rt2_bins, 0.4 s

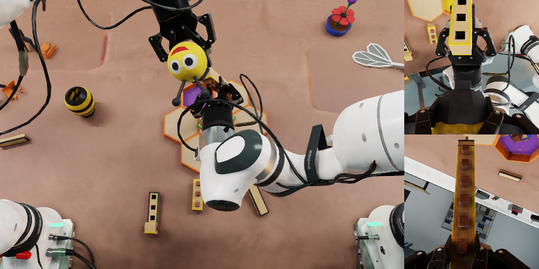R 346 -6 280, 95 3 -30, -15 91 -39, 32. L 301 41 426, -71 -35 -61, 12 -92 38, 63. Camera -89 19 1042, 36 1 -93, 0 -100 -2

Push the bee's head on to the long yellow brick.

0 128 128 128 128 128 128 255 130 125 120 128 129 128 187
